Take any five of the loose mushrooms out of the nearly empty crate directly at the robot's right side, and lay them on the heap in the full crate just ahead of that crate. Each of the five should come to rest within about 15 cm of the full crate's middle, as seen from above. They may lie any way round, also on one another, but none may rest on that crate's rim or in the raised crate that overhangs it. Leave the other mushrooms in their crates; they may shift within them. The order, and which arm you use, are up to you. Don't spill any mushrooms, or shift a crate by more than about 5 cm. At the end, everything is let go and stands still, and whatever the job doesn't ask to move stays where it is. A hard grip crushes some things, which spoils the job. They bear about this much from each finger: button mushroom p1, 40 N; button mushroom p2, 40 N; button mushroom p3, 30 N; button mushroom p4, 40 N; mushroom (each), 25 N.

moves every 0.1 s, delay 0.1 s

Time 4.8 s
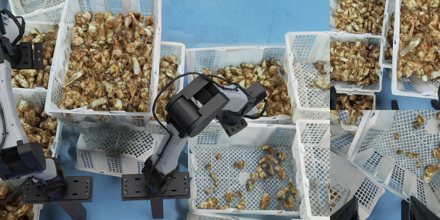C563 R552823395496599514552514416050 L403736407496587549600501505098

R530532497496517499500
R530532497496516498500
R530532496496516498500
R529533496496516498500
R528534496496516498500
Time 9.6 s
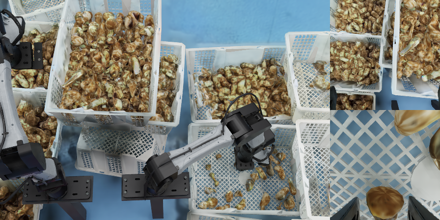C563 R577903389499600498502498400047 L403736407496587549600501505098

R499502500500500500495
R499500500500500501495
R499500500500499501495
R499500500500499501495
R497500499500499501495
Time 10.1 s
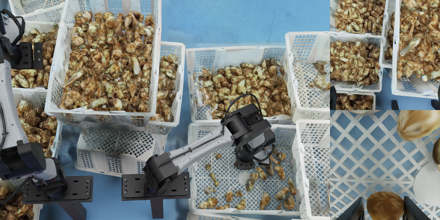C563 R578904389500600499502499400038 L403736407496587549600501505098

R496500499500500501495
R496500499500500501495
R496500499500499501495
R496500499500499501495
R496500499500500501495
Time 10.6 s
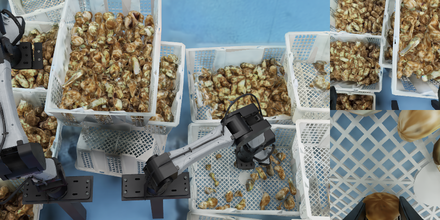C563 R578904389500600499502499400030 L403736407496587549600501505098

R497500499500500501495
R497500499500500501495
R504493503500500499508
R510486507501500498500
R512474508502500497500
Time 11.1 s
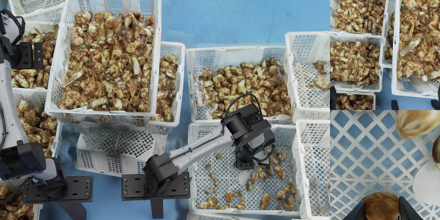C563 R577904389499600499502499400030 L403736407496587549600501505098

R515463509502500496500
R515452509502500496500
R519444511503500495500
R516444510502500496500
R510448507501500498500
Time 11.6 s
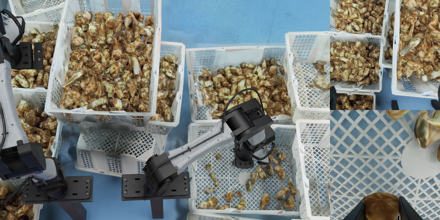C563 R575894388497600497502497400030 L403736407496587549600501505098

R510464506
R512476508502500496500
R514483509502500496500
R514484508502500496500
R517484510503500495500
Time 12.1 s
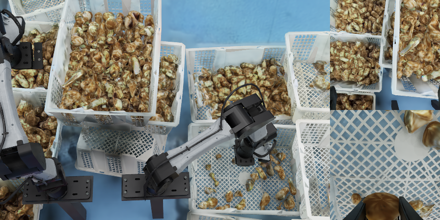C563 R573887387495600496502496400030 L403736407496587549600501505098

R517484510503500495500
R514485509502500496500
R510490506502500497500
R505496503
hold
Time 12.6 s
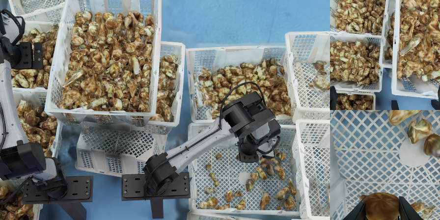C563 R577883389499600498502498400030 L403736407496587549600501505098

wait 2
R499490502500497500500
R499479504501495500500
R499463514502489498500
R501452524504485497500
R498452534504481496500
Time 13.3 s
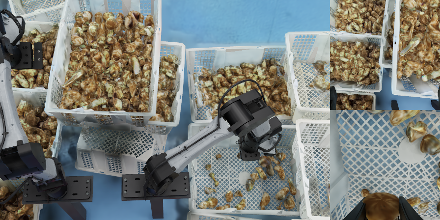C563 R578875390500600499506499400030 L403736407496587549600501505098

R494458540504479496500
R489468540504478497500
R487475537503479498500
R488480537503480498500
R490481540503480498500
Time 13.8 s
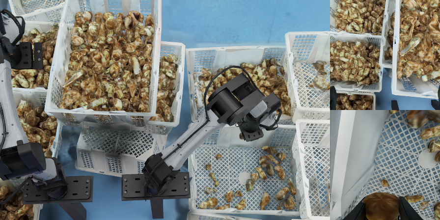C563 R577860405506600505531503405030 L403736407496587549600501505098

R493483545503479496500
R498482550505479494500
R500484553505479493500
R499488552504479494500
R499496551504479494500
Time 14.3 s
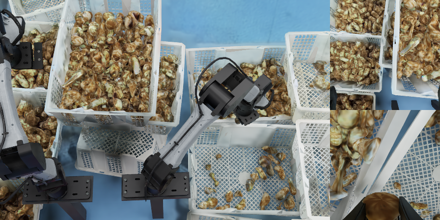C563 R573854420509599510554504416030 L403736407496587549600501505098

R497506548502479494500
R493522542500479496500
R489535536498480497500
R488544530497480497500
R490546529497481496500
